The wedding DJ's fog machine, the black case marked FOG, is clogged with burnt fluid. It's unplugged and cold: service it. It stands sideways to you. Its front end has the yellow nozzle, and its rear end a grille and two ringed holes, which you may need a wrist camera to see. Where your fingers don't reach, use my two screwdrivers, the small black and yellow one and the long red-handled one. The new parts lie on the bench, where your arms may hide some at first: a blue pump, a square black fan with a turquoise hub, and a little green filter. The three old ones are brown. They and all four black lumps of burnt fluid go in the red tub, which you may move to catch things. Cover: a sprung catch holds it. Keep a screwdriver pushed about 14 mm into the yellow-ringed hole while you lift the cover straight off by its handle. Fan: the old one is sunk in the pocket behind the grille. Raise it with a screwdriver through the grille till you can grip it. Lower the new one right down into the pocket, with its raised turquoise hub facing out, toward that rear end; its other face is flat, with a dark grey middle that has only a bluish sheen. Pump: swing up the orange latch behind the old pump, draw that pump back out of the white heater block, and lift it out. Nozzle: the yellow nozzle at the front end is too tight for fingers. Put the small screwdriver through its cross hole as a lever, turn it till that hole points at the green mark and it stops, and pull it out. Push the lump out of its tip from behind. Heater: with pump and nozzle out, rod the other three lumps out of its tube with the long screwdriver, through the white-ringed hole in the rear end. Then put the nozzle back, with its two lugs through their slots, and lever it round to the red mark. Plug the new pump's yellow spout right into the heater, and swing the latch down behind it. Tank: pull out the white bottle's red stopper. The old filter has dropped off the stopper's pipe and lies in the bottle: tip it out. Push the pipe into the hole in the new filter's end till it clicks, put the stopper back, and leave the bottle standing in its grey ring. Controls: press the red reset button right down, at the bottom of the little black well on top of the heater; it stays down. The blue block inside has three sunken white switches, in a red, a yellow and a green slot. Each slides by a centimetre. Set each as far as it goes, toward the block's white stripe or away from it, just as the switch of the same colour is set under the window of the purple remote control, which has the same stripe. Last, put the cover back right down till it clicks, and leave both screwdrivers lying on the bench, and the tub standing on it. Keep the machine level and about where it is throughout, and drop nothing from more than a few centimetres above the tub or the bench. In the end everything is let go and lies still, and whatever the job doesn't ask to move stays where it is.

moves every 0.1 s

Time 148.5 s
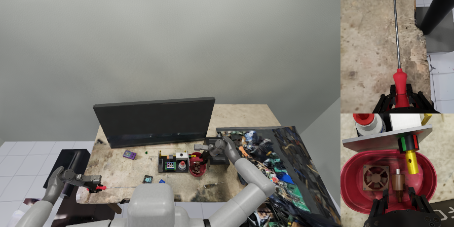C545 R563768393458591504511500599039e608681317 L391771346550586501503500400020e365684270

R499480501
R500493501
hold
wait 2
L499501508502500500490e499505503
L497503529507500500490e497516510
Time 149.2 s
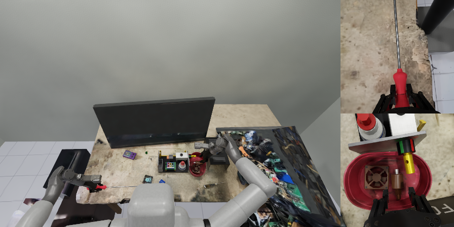C545 R562764394458591505511499599039e608680316 L390771348550586504503502400020e365686272

L496504555512500499490e495530522
L499501577516500499490e496537535
L504494592519501500490e500535546
L509484596519503501490e505528553
L512478589517503502490e509518553
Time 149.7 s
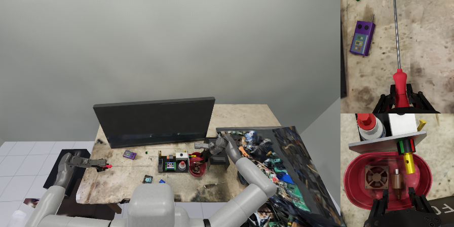C545 R563764394458591505511500599039e608680316 L391770384550583524500528404020e364700288

L512476572514503503490e511508544
L508481546509502503490e508502528
L503491519504500501490e504500512
L499498504
hold
